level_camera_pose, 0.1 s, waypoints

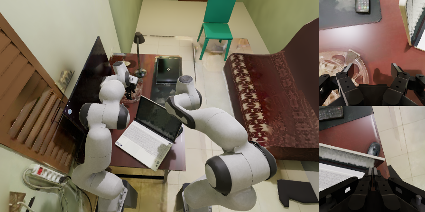R 130 931 574, 1 100 1, 94 -1 -34, 2. L -226 1059 824, 15 99 -3, -21 0 -98, 70. Camera 1211, -1 83 56, 100 1 0
R533733393501600501594499466002 L444765456515599497479500402070

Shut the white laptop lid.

R531733393500600500594500467002
